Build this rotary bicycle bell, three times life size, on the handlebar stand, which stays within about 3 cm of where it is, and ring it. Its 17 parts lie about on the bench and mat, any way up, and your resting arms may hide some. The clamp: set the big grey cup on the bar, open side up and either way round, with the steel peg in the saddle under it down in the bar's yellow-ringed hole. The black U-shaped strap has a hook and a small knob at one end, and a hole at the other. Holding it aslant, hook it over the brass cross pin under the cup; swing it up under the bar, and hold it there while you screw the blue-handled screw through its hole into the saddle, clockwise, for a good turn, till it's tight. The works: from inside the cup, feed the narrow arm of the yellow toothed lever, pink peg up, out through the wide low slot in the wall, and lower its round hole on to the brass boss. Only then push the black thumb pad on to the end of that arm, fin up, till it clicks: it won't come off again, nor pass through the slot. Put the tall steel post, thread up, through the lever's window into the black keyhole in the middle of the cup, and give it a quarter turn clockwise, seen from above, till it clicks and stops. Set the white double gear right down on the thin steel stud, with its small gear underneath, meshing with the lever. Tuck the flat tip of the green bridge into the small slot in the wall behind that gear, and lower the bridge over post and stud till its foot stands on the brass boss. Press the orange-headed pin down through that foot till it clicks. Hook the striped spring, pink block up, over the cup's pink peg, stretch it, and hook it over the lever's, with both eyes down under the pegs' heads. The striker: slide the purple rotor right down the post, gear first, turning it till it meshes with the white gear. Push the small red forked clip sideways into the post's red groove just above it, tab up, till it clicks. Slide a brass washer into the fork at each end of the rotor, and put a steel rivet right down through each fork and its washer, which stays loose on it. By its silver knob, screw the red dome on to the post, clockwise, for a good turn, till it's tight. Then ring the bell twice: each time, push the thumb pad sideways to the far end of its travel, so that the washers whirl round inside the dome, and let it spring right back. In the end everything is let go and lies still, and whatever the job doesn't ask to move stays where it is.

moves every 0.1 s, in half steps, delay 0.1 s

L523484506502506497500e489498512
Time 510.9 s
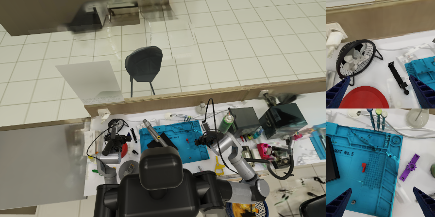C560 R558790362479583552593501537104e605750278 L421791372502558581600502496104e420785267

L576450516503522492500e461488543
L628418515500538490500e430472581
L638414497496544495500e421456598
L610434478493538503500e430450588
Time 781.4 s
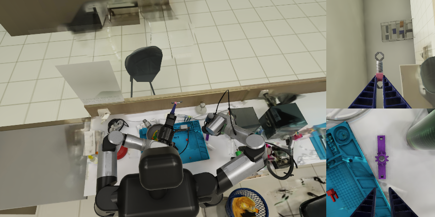C560 R574809374506597525597501474023e600705313 L512742397533489594494599514012e430727329

L469498525487488494490e494488501
L462496527486486493490e492486502
L458498529482484490490e492484502
L455498527481482489490e493482500
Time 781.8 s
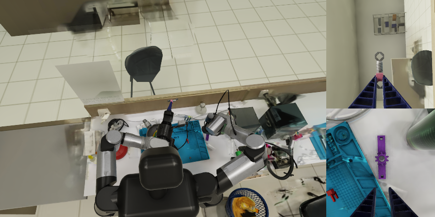C560 R574809374506597525597501474023e600705313 L504743403523499597499600501012e429725330

L451500525477480487490e492480502
L451502522475480487490e490478500
L453500516473480486490e488476499
L452502511472480484490e488474499
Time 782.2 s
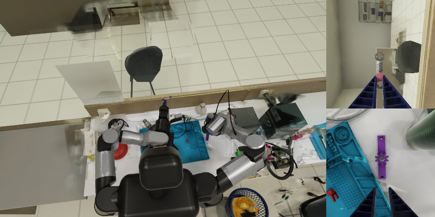C560 R574809374506597525597501474023e600705313 L494745406509518598510598481012e427720330

L454502503471482482490e487472498
L458502493468482483490e485472497
L467500485466484482490e487470498
L475500476468486480490e485470497
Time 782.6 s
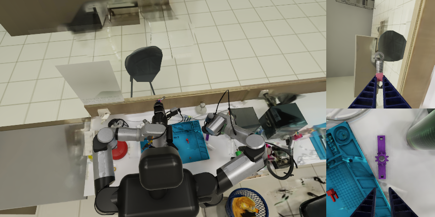C560 R574809374506597525597501474023e600705313 L487747404502538592523590462012e425715329

L478498468468488480490e483470496
L488496458465490481490e485470494
L493490449465492481490e485470494
L501484442466496479490e483470493
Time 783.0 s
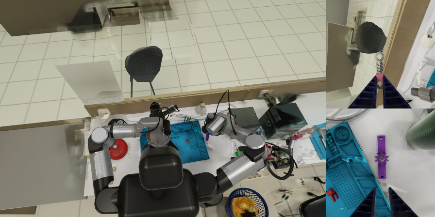C560 R574809374506597525597501474023e600705313 L485748395502561579538573443012e422709328

L505482436466498479490e481470492
L510476429468500480490e484470491
L513472424468502483490e487472491
L515468421470504484490e487474491
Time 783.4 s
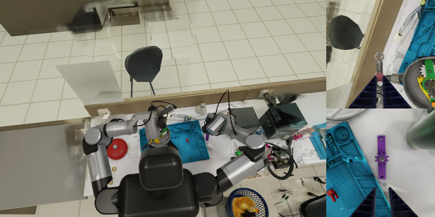C560 R574809374506597525597501474023e600705313 L486745380512579561546550427012e419703326

L516464419471506482490e485474490
L514460420472508484490e483476489
L513458421476510486490e485478490
L513458421477510487490e488478489
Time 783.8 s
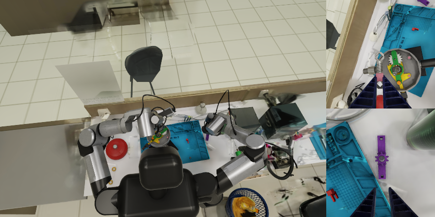C560 R574809374506597525597501474023e600705313 L490737360526588539545525414012e416698324

L509460424478510490490e490480490
L507462430481512492490e490482490
L504464437484510491490e490486490
L502466443487510491490e488488492
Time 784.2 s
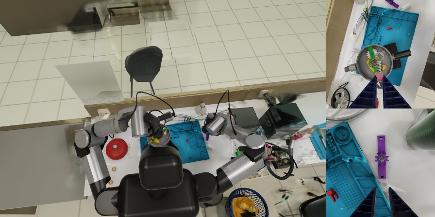C560 R574809374506597525597501474023e600705313 L491731346533591526540512409012e414695323

L499472451490508493490e490490493
L498478460492506497490e495490494
L500484471494506498490e498492496
L500488486e497496498
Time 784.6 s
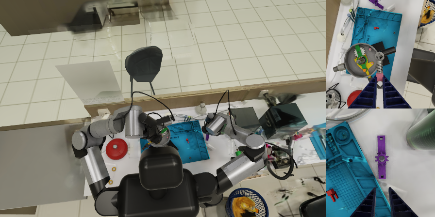C560 R574809374506597525597501474023e600705313 L492727338537591518535504406012e413693322

L498494496e497500498
hold
hold
hold
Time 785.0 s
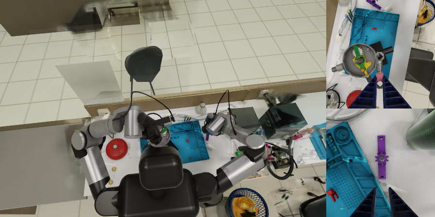C560 R574809374506597525597501474023e600705313 L492726337537591518535504406012e413695322

hold
L501520513498496499490e498512503
L506574548498488499490e494542513
L508644581497482501490e490578522
L503698577495484504490e488604521
L498712552497488505490e487610513
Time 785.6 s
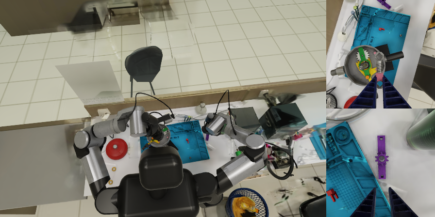C560 R574809374506597525597501474023e600705313 L493750352535591522545504411012e411705324

L498686521498494503490e488596504
L501622498e493564500
L502552494e498528499
L502510497
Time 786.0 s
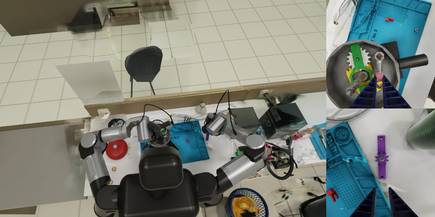C560 R574809374506597525597501474023e600705313 L493776354533592522547504412012e410719325

hold
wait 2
L504506501495500504490
L504512501490500508490
L502510504490500508490
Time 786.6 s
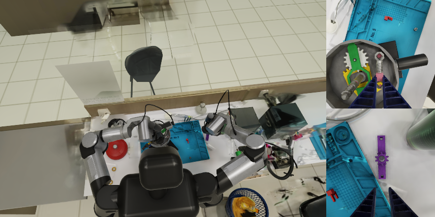C560 R574809374506597525597501474023e600705313 L493777354531593519547502412012e411720326

L499504504495498504490
hold
hold
hold
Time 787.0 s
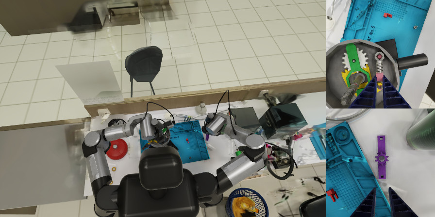C560 R574809374506597525597501474023e600705313 L493778354529594517548501412012e413720327

L500504500
L500508500
L500508500
L500510500
L500510500
L501512498
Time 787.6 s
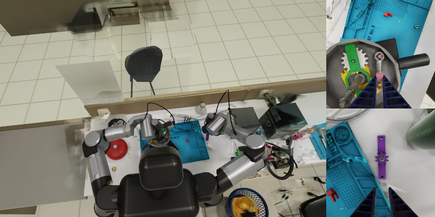C560 R574809374506597525597501474023e600705313 L493780355529594517548501412012e413720327

L501508498
L501504498
hold
hold
L495502497
